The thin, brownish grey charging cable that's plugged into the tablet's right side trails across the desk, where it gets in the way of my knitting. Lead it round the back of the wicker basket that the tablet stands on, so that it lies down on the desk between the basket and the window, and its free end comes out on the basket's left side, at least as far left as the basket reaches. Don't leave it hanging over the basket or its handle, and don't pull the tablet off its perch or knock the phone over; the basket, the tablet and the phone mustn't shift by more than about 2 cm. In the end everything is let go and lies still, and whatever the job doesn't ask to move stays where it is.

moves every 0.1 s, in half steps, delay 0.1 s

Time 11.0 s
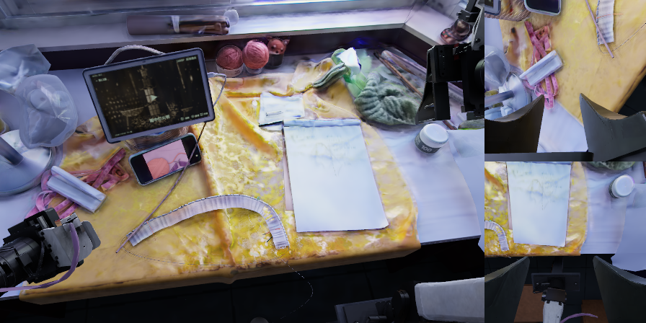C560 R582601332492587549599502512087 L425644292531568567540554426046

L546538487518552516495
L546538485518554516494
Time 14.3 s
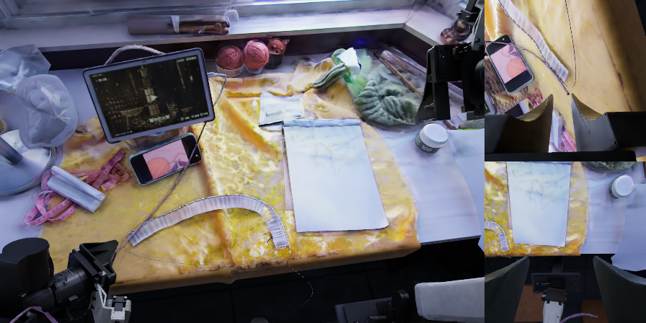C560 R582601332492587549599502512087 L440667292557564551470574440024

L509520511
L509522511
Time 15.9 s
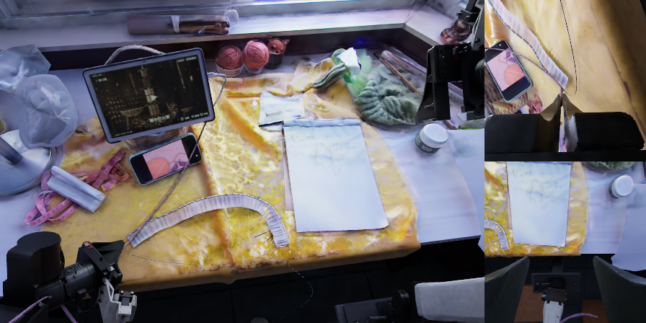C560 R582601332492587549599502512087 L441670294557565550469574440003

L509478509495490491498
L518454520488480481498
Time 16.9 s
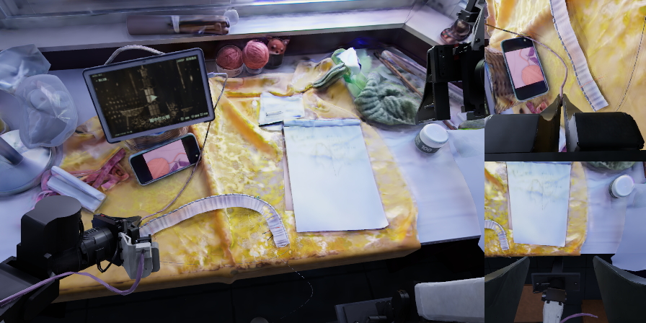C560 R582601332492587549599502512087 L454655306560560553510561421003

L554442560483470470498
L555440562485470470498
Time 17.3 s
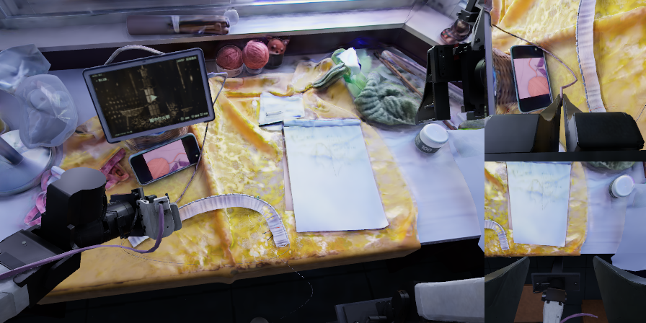C560 R582601332492587549599502512087 L464649314561557556529550418003

L555442562485470468498
L557440563485472468498
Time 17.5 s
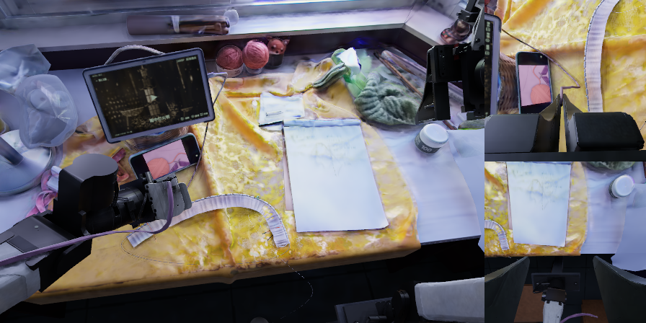C560 R582601332492587549599502512087 L468646318561555557538543418003

L557442563485472470498
L557440563485472470498
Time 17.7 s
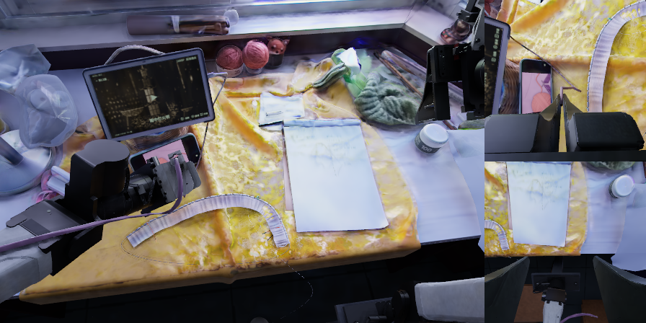C560 R582601332492587549599502512087 L473643323561554558546536419003

L557442563485472470498
L556444560485472470498
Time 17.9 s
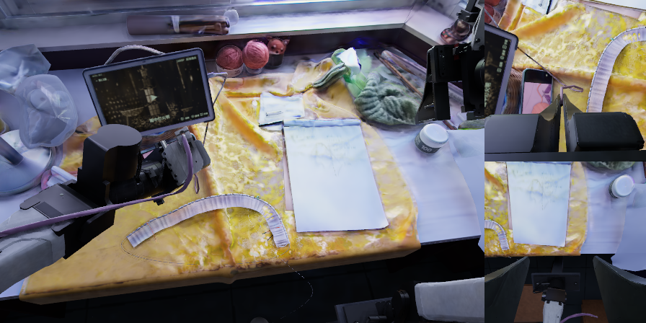C560 R582601332492587549599502512087 L478639327561552560553529420003

L554446562485472470498
L549446564483472470498
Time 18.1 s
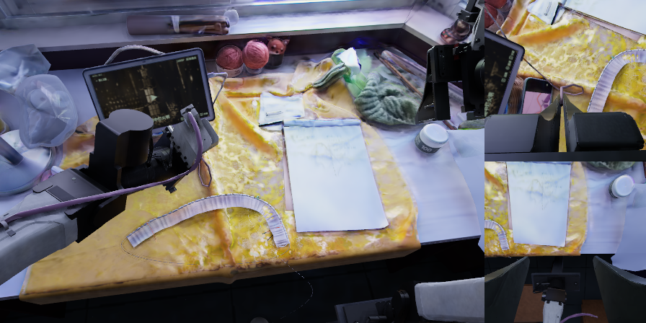C560 R582601332492587549599502512087 L483636332561550561560521423003

L543444569483472468498
L540442571484472466498
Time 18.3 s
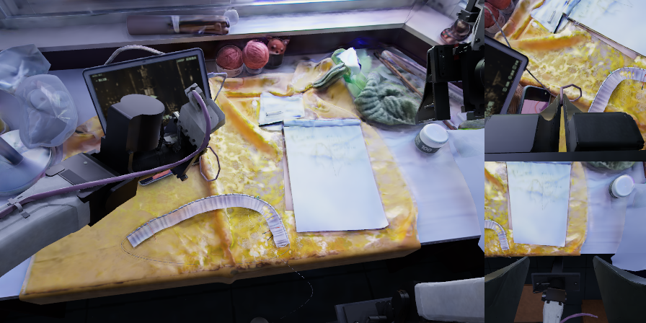C560 R582601332492587549599502512087 L487633337561549563566512426003

L536444574484472466498
L532444576484472466498
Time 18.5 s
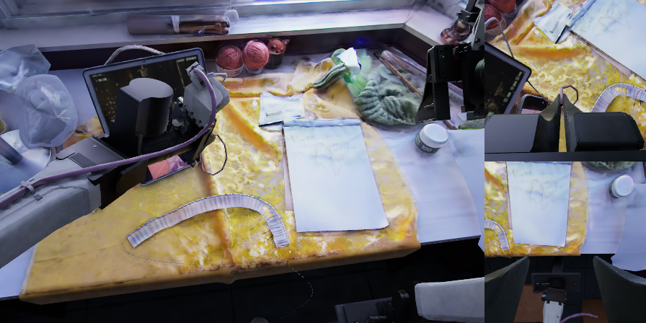C560 R582601332492587549599502512087 L491630342561547564571503430003

L528444577486472466498
L521444581486472466498
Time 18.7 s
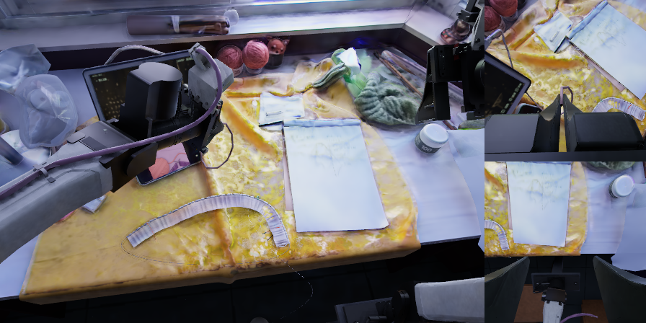C560 R582601332492587549599502512087 L494627347561546565575493434003

L517442584486470466498
L517442586484470466498
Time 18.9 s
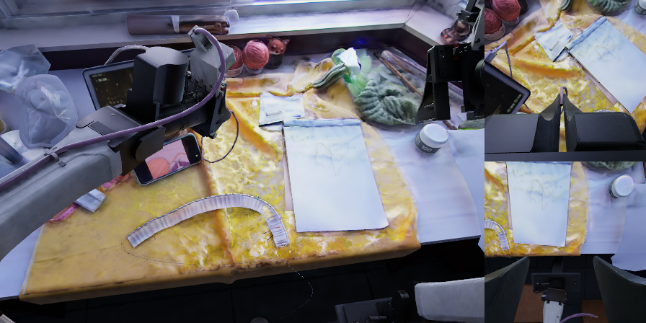C560 R582601332492587549599502512087 L497624352560544567578484440003

L509454563491478475498
L506456557492480477498
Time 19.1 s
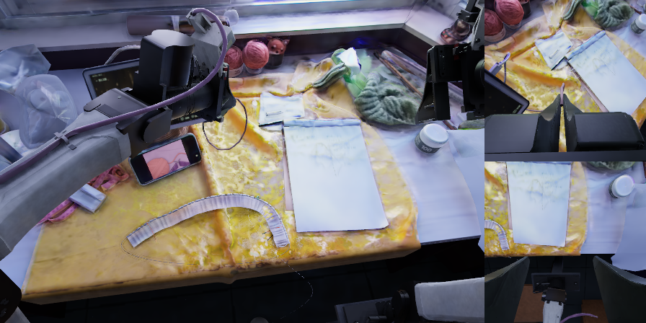C560 R582601332492587549599502512087 L499621358559543568580475446003

L504460555492482479498
L505458561494480479498
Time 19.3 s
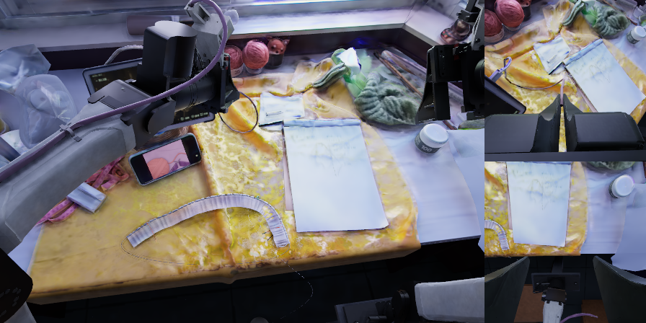C560 R582601332492587549599502512087 L501619360559542569581470449003

L497468546498484486498
L495472542497486488498
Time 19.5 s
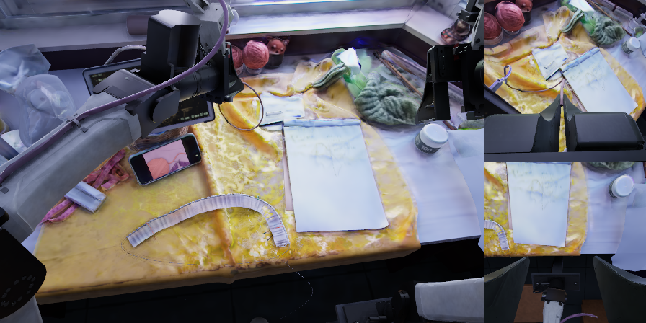C560 R582601332492587549599502512087 L502618363558541570581465453003

L494472540499488490498
L495470542499488488498
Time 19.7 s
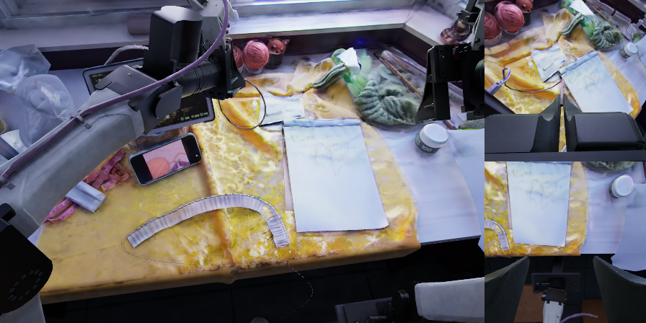C560 R582601332492587549599502512087 L503617365558541570581462455003

L492474537499488490498
L492474535501488492498
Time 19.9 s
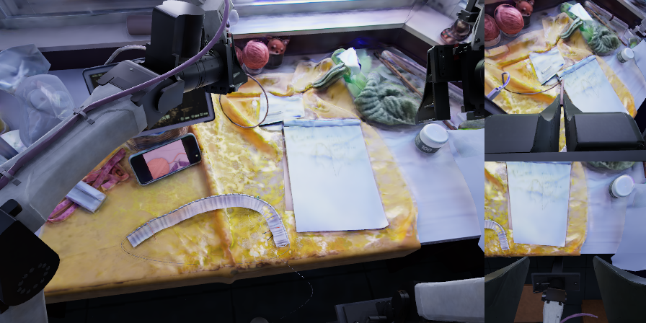C560 R582601332492587549599502512087 L503616366558541571581459458003

L490476535501488492498
L490476535501490492498
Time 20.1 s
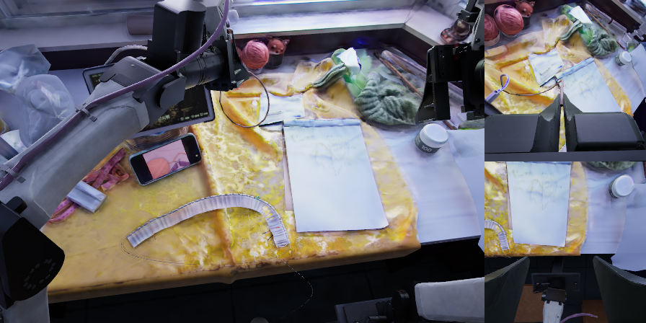C560 R582601332492587549599502512087 L504615368557540572581457459003

L490478535501490494498
L489480531502492496498
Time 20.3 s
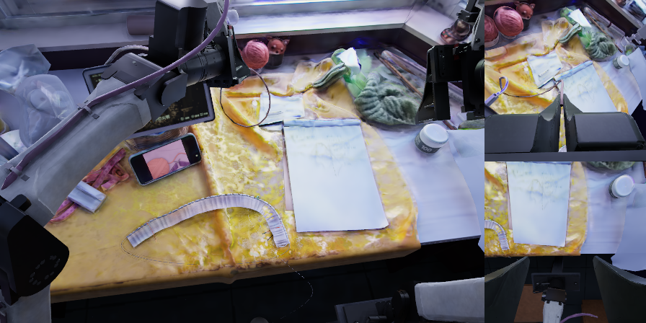C560 R582601332492587549599502512087 L504614369557540572581455461003

L487482525504494498498
L484484520506494499498
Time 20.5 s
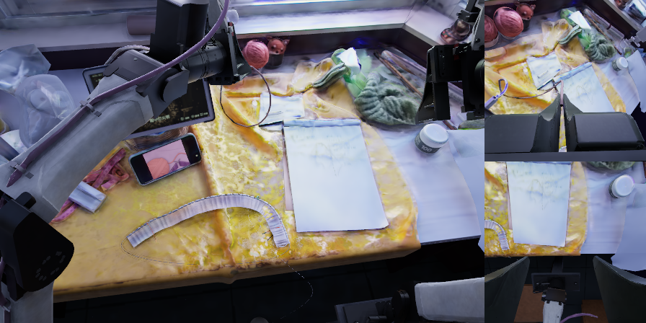C560 R582601332492587549599502512087 L505614369557540572580454462003

L484484520506494499498
L484486520506494501498
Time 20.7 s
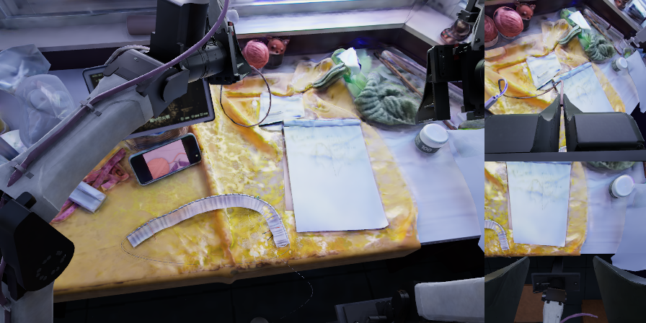C560 R582601332492587549599502512087 L505614370557540572580454462003

L484486518506496501498
L486486517506496501498
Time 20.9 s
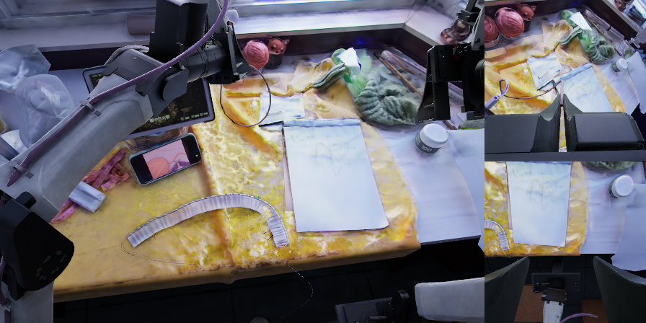C560 R582601332492587549599502512087 L504613370556540573581454463003

L491490511
L497494506
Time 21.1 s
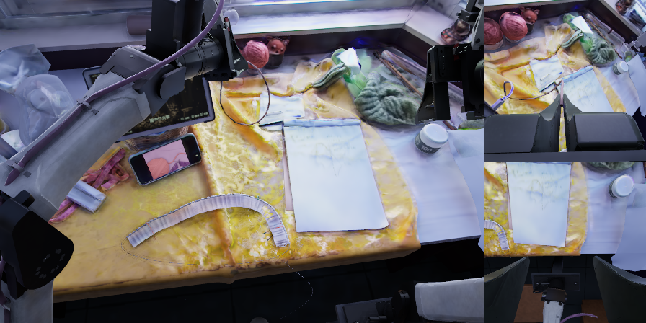C560 R582601332492587549599502512087 L503613371555539574581454464003

L502498504
hold
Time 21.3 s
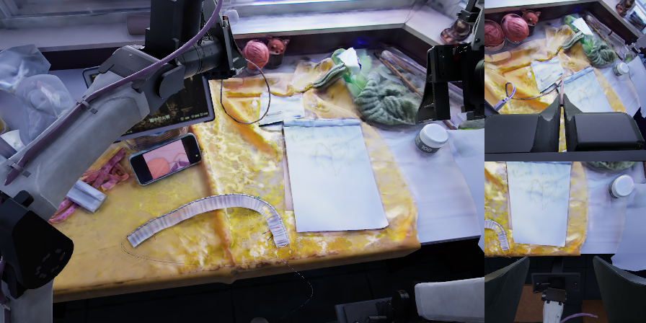C560 R582601332492587549599502512087 L503612372555538574581454464003

hold
hold
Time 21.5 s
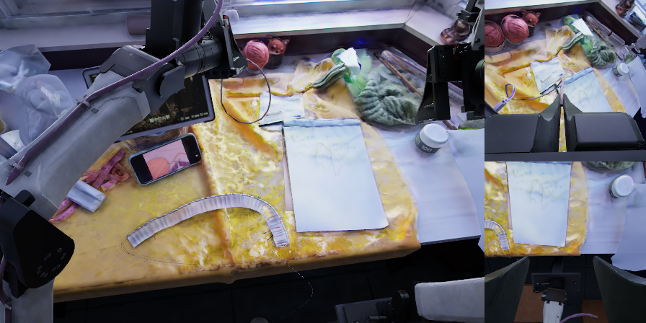C560 R582601332492587549599502512087 L503612372555538574581455464003

hold
hold
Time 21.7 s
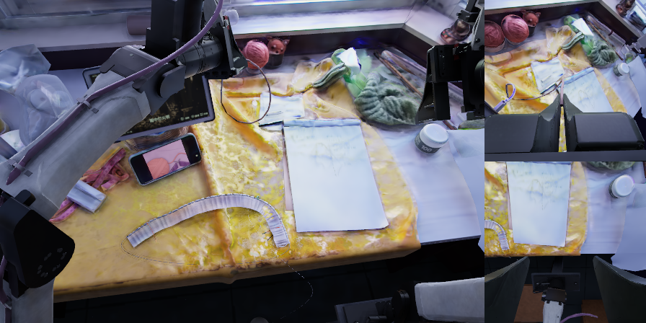C560 R582601332492587549599502512087 L503612372555538574581455463003

L484490520501494492498
L467478543500486486498
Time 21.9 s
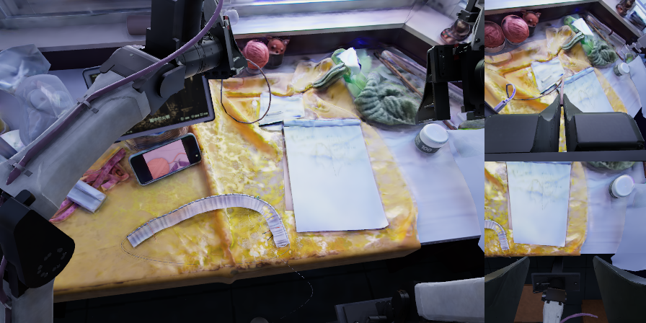C560 R582601332492587549599502512087 L503612373555537575581455463003

L453472559498480480498
L449472563497478475498
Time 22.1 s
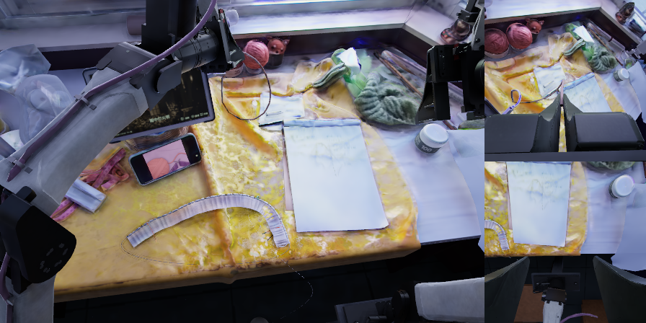C560 R582601332492587549599502512087 L499609378552534578581453466003

L451474559495478473498
L455474557495478473498
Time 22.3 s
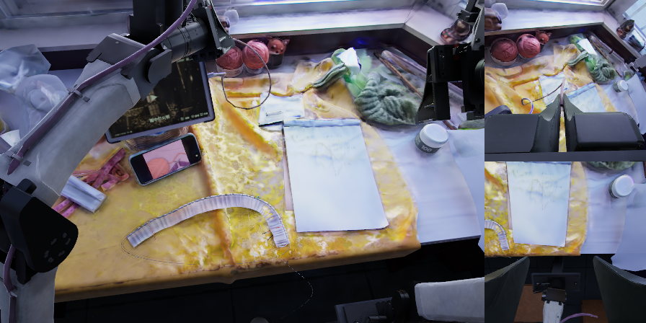C560 R582601332492587549599502512087 L494607384549531581580448471003

L452472555497478473498
L446474552497480475498
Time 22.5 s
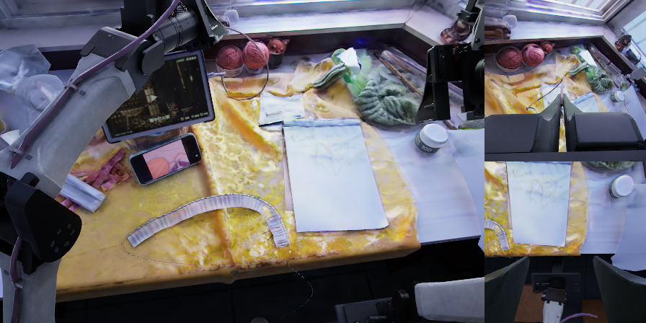C560 R582601332492587549599502512087 L490604389546527584579444475003

L438478548500480480498
L433482543502480484498
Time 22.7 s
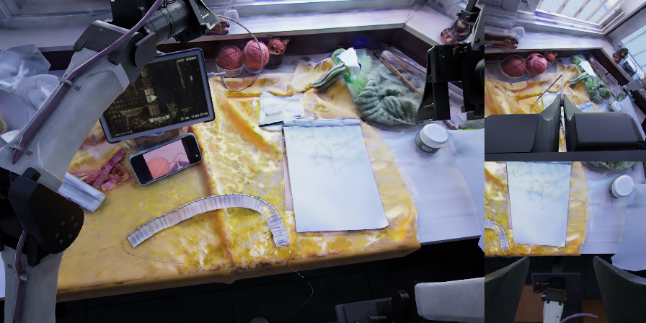C560 R582601332492587549599502512087 L485602394543524587577440478003

L431484539504482486498
L432484537505484489498
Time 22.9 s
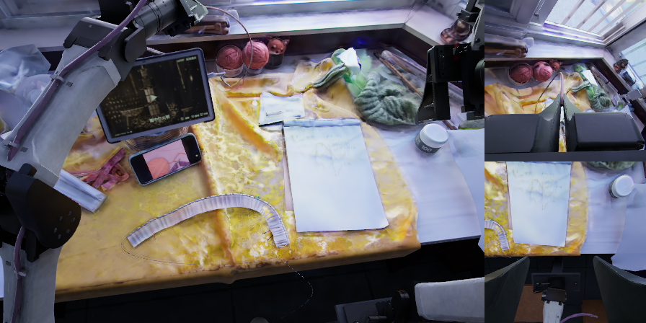C560 R582601332492587549599502512087 L479600397539521590577439481003

L430484537507484491498
L430486537507484491498
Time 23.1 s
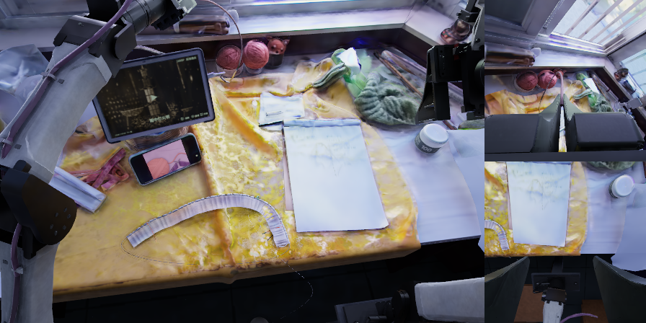C560 R582601332492587549599502512087 L472598400535517592576438482003

L428490534505486490498
L426494532505486492498
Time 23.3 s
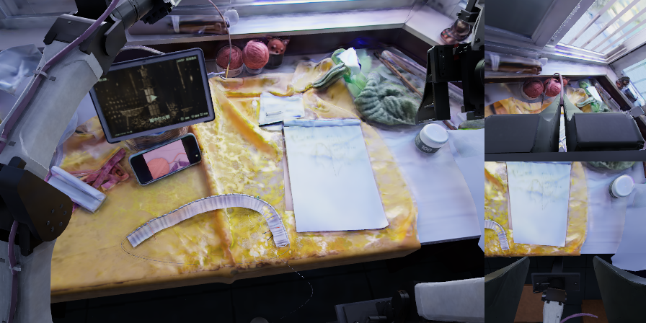C560 R582601332492587549599502512087 L466597404531514594576437484003

L424500530503488492498
L424504528503490492498
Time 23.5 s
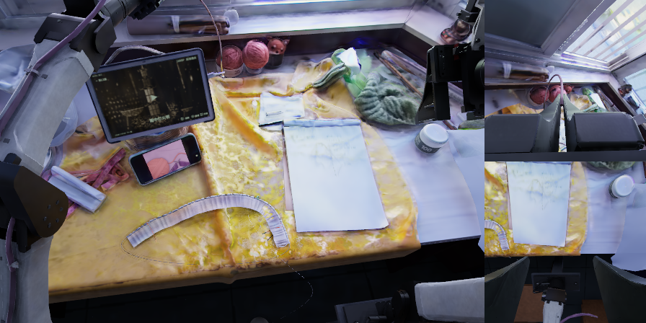C560 R582601332492587549599502512087 L459596406527511596577437486003

L425506526503490492498
L425508524501492494498
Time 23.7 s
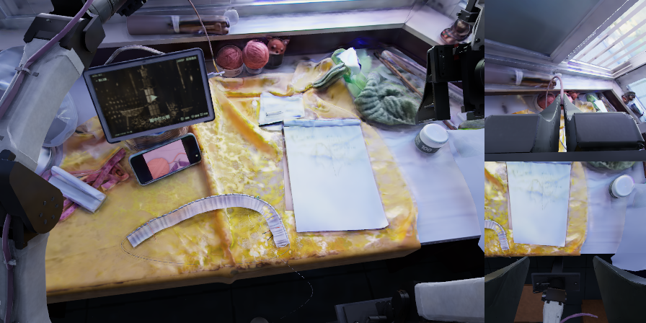C560 R582601332492587549599502512087 L451596409523509597577437488003

L430516518499494494498
L432522517497496494498
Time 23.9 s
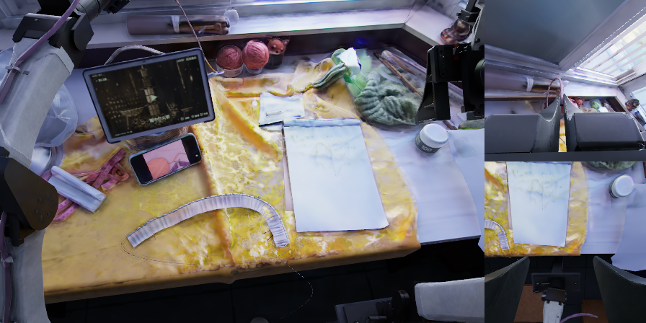C560 R582601332492587549599502512087 L444596411519508598577437490003

L435532509491498493498
L437548503485498494498
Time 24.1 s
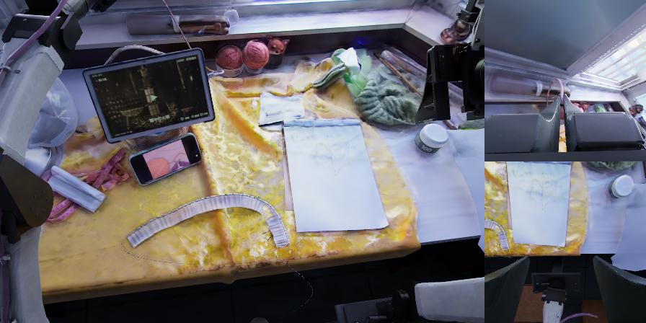C560 R582601332492587549599502512087 L437597413516508598577437492003

L442558496481500494498
L447568490477500493498
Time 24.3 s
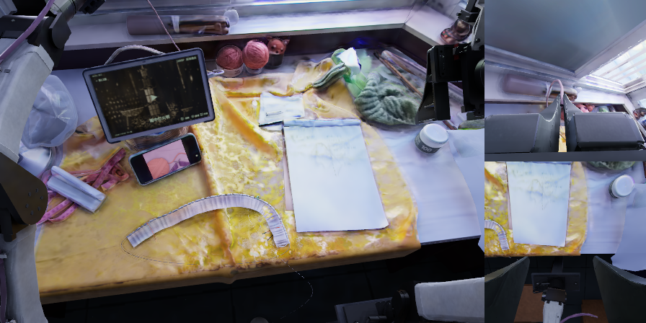C560 R582601332492587549599502512087 L431599413514510599577436496003

L449580486473502493498
L449580484471502493498
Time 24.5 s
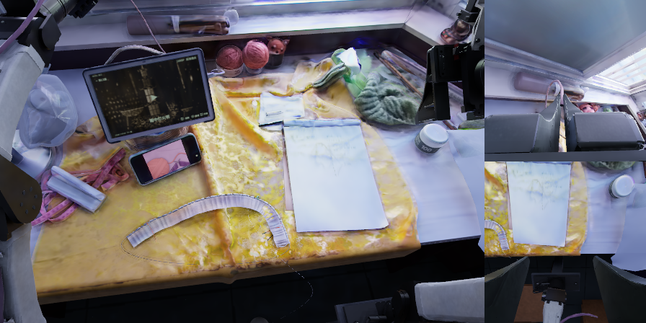C560 R582601332492587549599502512087 L425604412512516598577436501003

L452578483473502493498
L455580485473502493498
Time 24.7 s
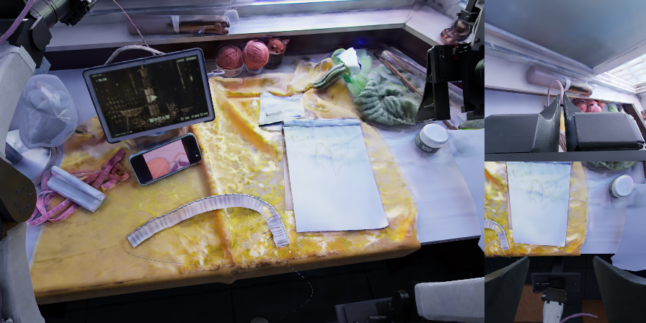C560 R582601332492587549599502512087 L419608411511522597576435506003

L468596484469502493498
L475608485466502494498
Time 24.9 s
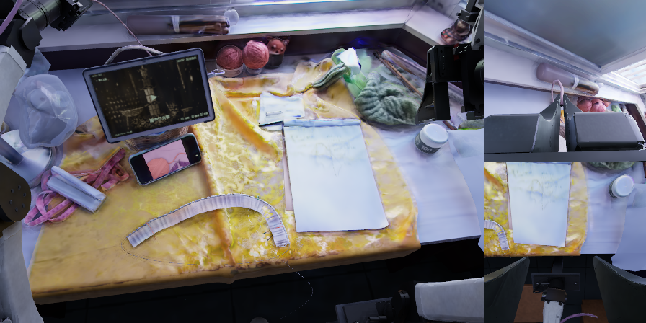C560 R582601332492587549599502512087 L415613410510528595575435512003

L489610487466502494498
L496606485468502495498
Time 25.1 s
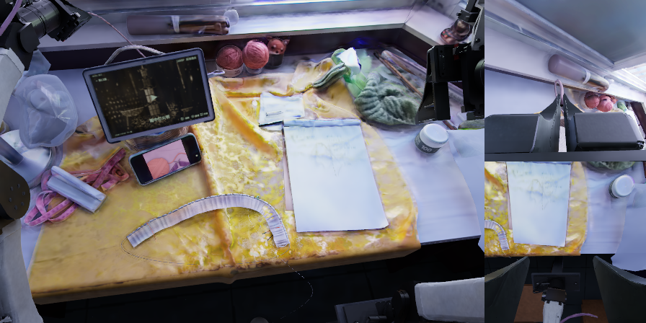C560 R582601332492587549599502512087 L413621409509537593574436518003

L500602486468502496498
L498598486470502497498
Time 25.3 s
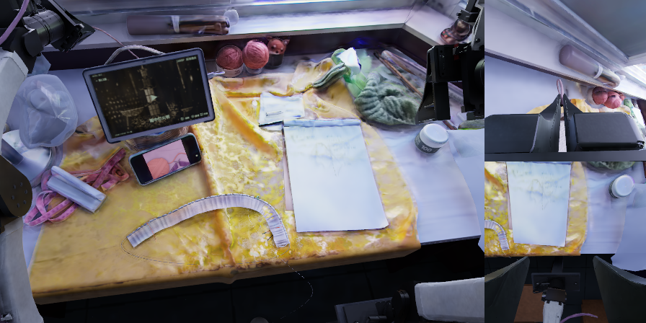C560 R582601332492587549599502512087 L413629408509545589574437524003

L497592490474500497498
L495582489476498495498
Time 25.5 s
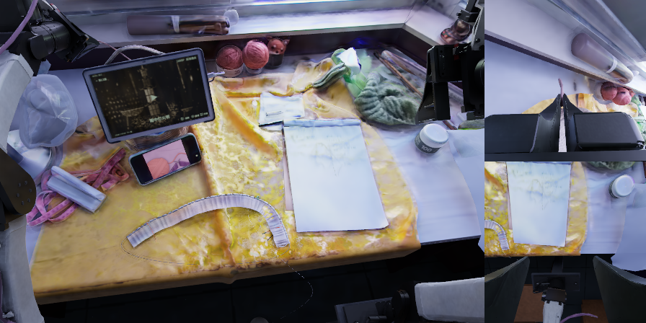C560 R582601332492587549599502512087 L412637408510552585573439529003

L497552492484498496498
L499544494486498496498
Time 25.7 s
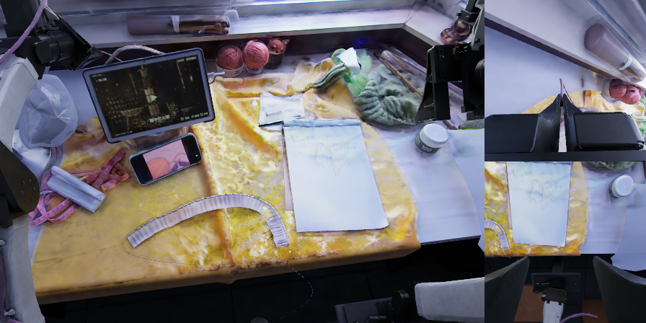C560 R582601332492587549599502512087 L412643407510556582573440532003

L501540494488498497498
L501544494488498497498
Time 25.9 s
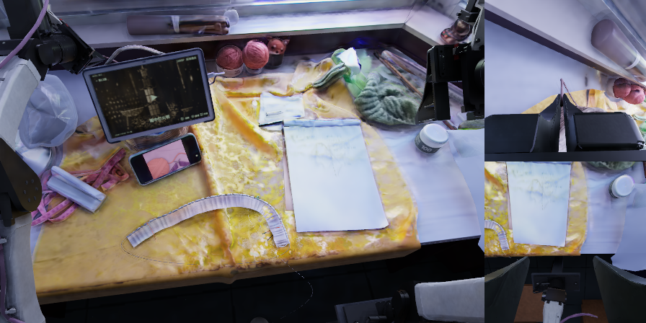C560 R582601332492587549599502512087 L412645407510558581573440533003

L501538492488498497498
L501536492488498497498
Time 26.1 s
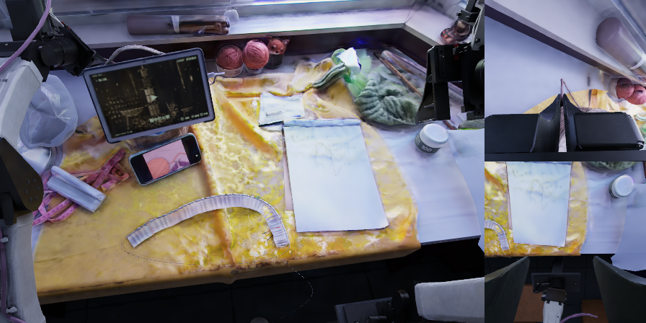C560 R582601332492587549599502512087 L412648406510560580573441535003

L501532494490496497498
L501528494492496497498
